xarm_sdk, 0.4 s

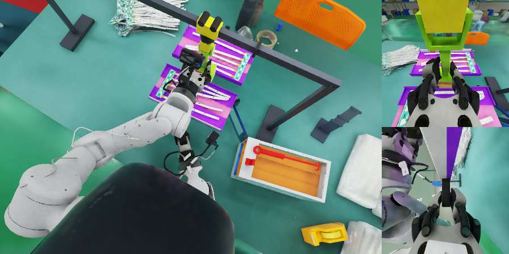R 350 140 220, 69 72 -1, -3 1 -100, 19. L 557 155 318, 98 10 -18, 10 -100 0, 20. Camera 198 -7 982, 20 12 -97, 52 -85 0
right.set_servo_cartesian([349.5, 140.3, 220.5, -90.7, 1.8, -43.9])
right.set_gripper_position(136)
left.set_servo_cartesian([556.5, 155.1, 318.3, 178.8, -79.7, 6.9])
left.set_gripper_position(138)

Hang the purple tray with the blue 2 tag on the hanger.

right.set_servo_cartesian([348.2, 141.0, 219.3, -90.9, 1.9, -43.6])
right.set_gripper_position(350)
left.set_servo_cartesian([556.4, 155.2, 317.9, 178.5, -79.7, 7.1])
left.set_gripper_position(0)
